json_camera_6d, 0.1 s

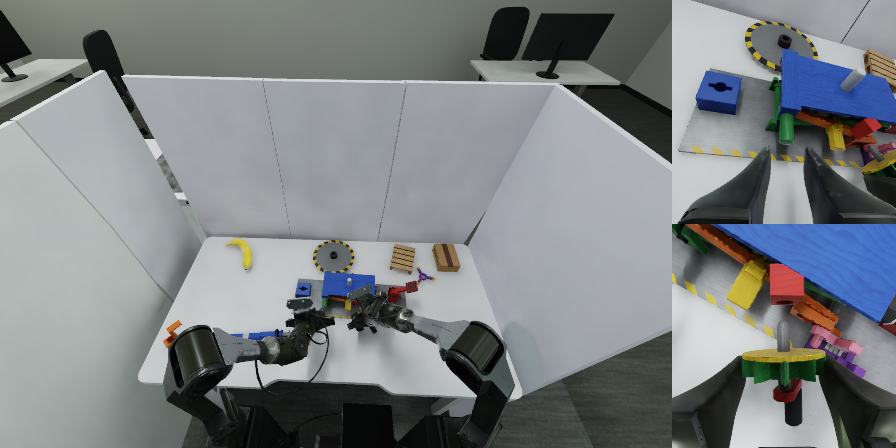R 99 314 912, -9 38 92, 90 -37 24, 58. L -56 282 879, 24 -13 96, 96 -14 -26, 26. Camera 944, 0 -68 -73
{"right": {"position": [0.099, 0.314, 0.912], "rotation": [-0.429, -0.849, 0.308, 0.899, -0.368, 0.236], "gripper": 0.058}, "left": {"position": [-0.056, 0.282, 0.879], "rotation": [-0.168, -0.982, -0.088, 0.956, -0.141, -0.257], "gripper": 0.026}}

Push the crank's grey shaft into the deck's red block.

{"right": {"position": [0.097, 0.307, 0.913], "rotation": [-0.419, -0.860, 0.293, 0.902, -0.358, 0.240], "gripper": 0.046}, "left": {"position": [-0.057, 0.282, 0.879], "rotation": [-0.168, -0.982, -0.088, 0.956, -0.141, -0.257], "gripper": 0.026}}
